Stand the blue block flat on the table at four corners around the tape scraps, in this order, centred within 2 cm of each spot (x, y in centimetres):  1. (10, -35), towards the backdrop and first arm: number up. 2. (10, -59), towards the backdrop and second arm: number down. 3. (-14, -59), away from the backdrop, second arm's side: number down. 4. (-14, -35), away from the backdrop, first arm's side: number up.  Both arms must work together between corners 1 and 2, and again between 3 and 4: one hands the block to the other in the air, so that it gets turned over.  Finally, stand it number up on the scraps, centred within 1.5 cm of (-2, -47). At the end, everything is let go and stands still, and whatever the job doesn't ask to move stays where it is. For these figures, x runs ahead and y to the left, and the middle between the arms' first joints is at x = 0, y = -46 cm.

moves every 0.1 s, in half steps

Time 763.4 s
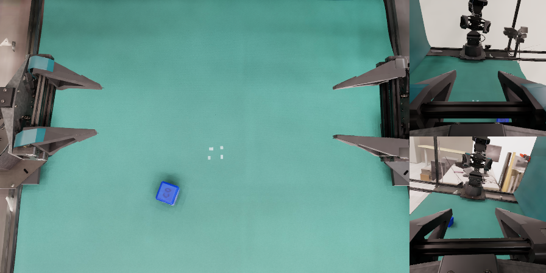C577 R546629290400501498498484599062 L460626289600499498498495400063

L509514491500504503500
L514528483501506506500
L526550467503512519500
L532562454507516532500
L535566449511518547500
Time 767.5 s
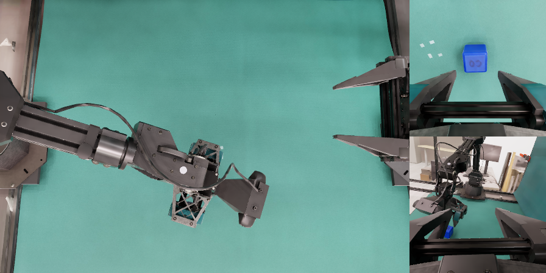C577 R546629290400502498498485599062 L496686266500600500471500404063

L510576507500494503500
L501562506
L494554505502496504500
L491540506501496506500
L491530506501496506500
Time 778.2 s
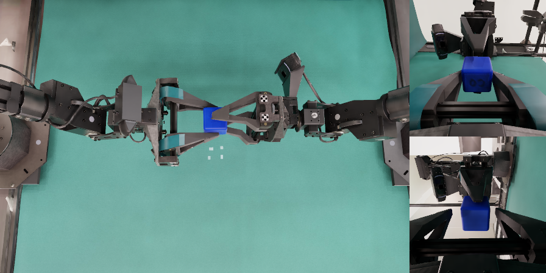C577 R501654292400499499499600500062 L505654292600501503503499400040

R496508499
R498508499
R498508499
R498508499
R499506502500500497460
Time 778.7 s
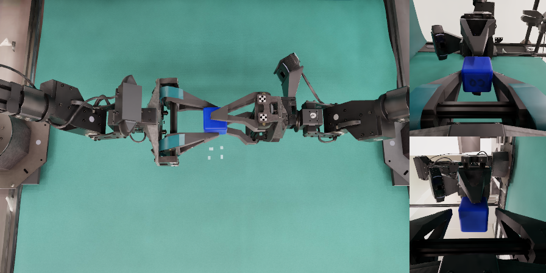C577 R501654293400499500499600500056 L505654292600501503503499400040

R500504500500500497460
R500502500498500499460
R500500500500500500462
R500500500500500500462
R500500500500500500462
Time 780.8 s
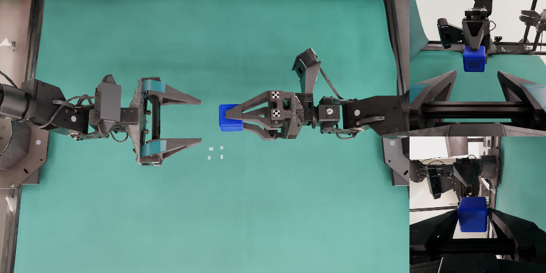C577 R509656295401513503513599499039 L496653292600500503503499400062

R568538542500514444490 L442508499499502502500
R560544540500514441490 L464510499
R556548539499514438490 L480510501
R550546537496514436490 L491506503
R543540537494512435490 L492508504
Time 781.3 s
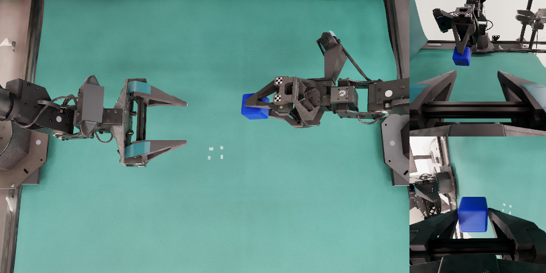C577 R521665303418556511555583494039 L491654291600500501501500400062

R539542539491514433490 L492508504
R539544539490514430490 L492508504
R539550539489514429490 L495506504
R537558538485514426490 L498504503
R534562536485514431490 L499502504
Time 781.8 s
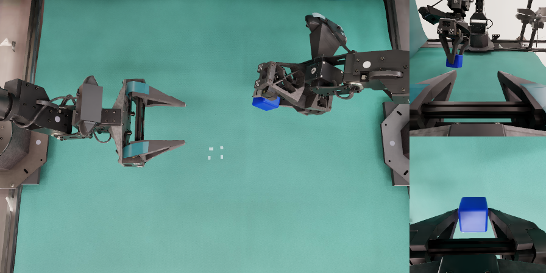C577 R529676311458590511588544481039 L490654291600501501501499400062

R532564532482512434490
R526566526483510444490
R526568523484508450490
R520568517489506460490
R516564511492506470490
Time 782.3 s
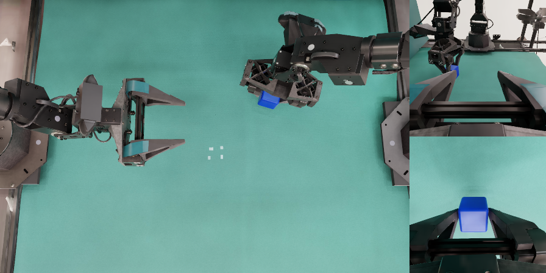C577 R533690316494600502596507473039 L490654292600501502502499400062

R510550507495504482490
R507538505497502491490
R507520505
R505510503
R508506503
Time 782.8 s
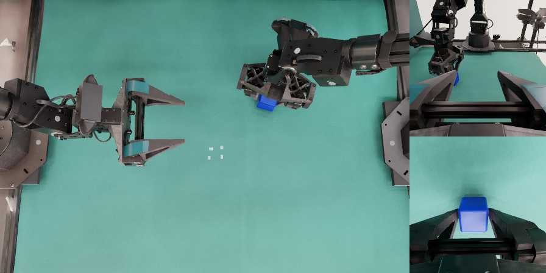C577 R533696316498600501596502472039 L490654292600501502502499400062

R506504502
R507504500
R507504500
R506502502
R504502501
R504500501500502497525
R503500500500500500525
R500500500500500500521
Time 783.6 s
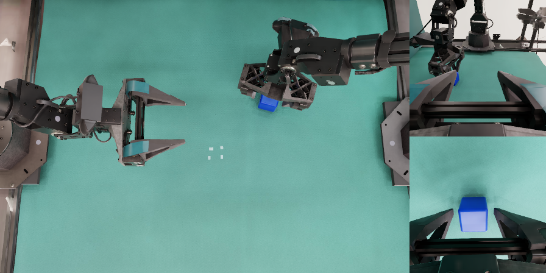C577 R534696317500600501596500472060 L490654292600501502502499400062

R500500500500500500505
hold
hold
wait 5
R500500500500500500460
R500500500500500500460
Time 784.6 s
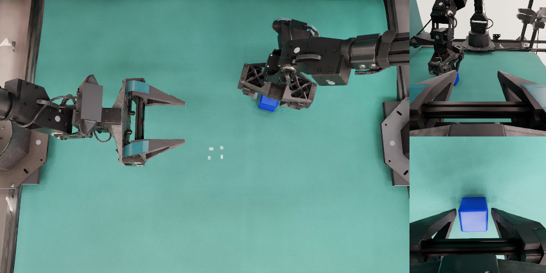C577 R534696317500600501596500472044 L490654292600501502502499400062

R500500500500500500460
R500500500500500500462
R500500500500500500462
R500500500500500500462
R500484493
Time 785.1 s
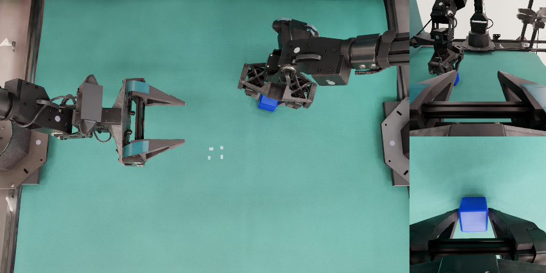C577 R534696317500600501596500472039 L490654292600501502502499400062

R501466488500498500490
R499446453499486502490
R494430421500474503490
R492438375501458506490
R493448349501450506490
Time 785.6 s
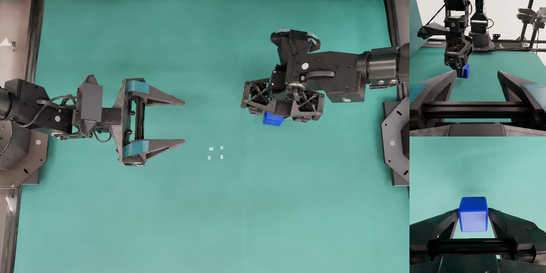C577 R535687302501600500599499487039 L490654292600501502502499400062

R498466338500446503490
R505482335502444501490
R504496347500448503490
R499504355499452504490
R497520378499462502490
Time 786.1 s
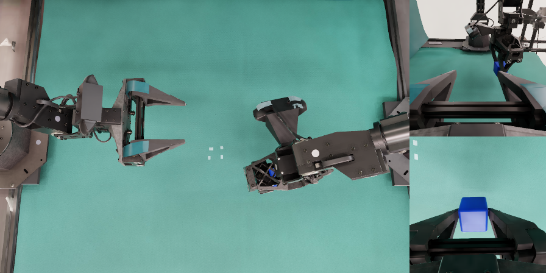C577 R536686270500600501597500525039 L490654292600501502502499400062

R497530396499468502490
R498540426499478502490
R498544447500484503490
R496538471500492503490
R496528485
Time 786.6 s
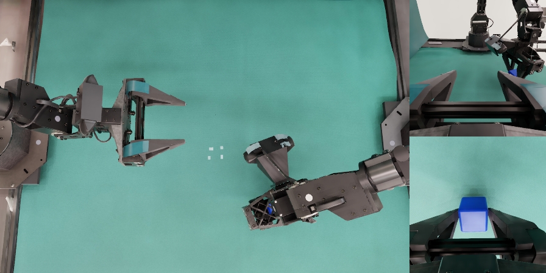C577 R535694257500600500593500537039 L490655292600501502502499400062

R500514493
R503508495
R506504495
R503502495
R505502496
R506502495
R506502495501498498525
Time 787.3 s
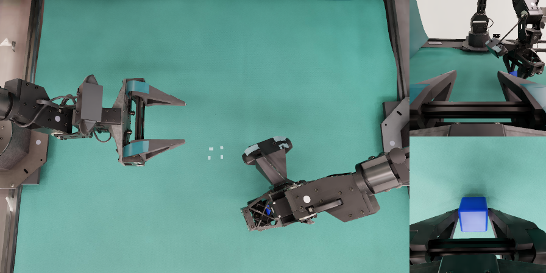C577 R535695257499600500593501537039 L490655292600501502502499400062

R505502496501498498525
R503500500500498500521
R500500500500500500505
hold
hold
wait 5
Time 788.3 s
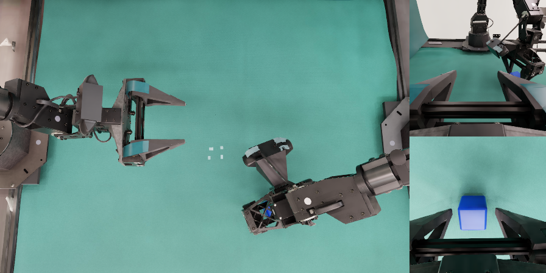C577 R535695256499600501593501538062 L490655292600501502502499400062

R500500500500500500460
R500500500500500500460
R500500500500500500460
R500500500500500500462
R500500500500500500462
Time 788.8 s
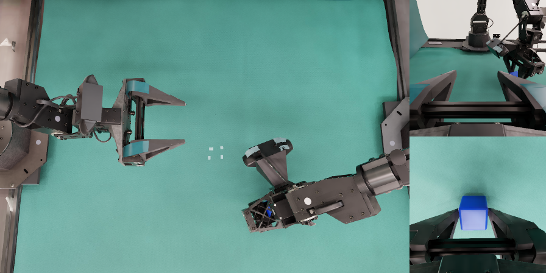C577 R535695256499600501593501538039 L490655292600501502502499400062

R500500500500500500462
R499482502
R496464502498502503490
R483434515492506521490
R467408523485510539490
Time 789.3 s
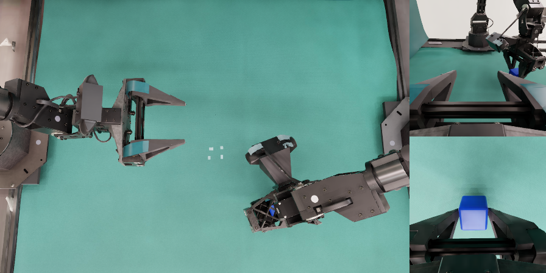C577 R535690257494600499593506537039 L490655292600501502502499400062

R459408537481514555490
R454418548480518564490
R454432548478518570490
R456438550480516571490
R457446548481516572490
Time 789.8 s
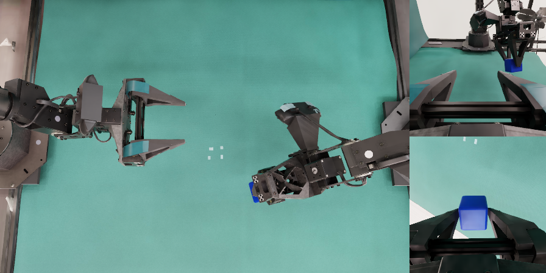C577 R527675265453587488584549524039 L490655292600501502502499400062

R457448548483516573490
R458452546485514570490
R461454546486512569490
R462458547489512565490
R461458549490514564490
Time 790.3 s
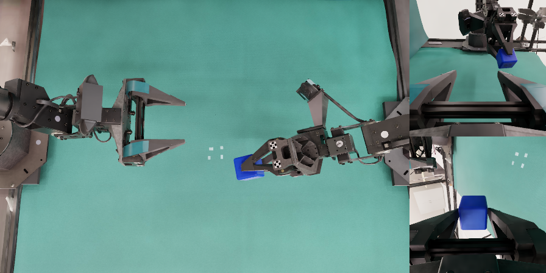C577 R517664274412546487545589507039 L490655292600501502502499400062

R461464553492514560490
R461466556493514559490
R457464562496516555490
R452460569496516551490
R455466564498516535490
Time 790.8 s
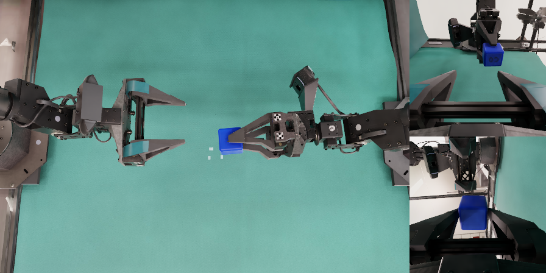C577 R509657284401510494510600499039 L490655292600501502502499400062

R458466556498514523490
R473478535501508513490
R486486520503504507490
R492490511
R493490510
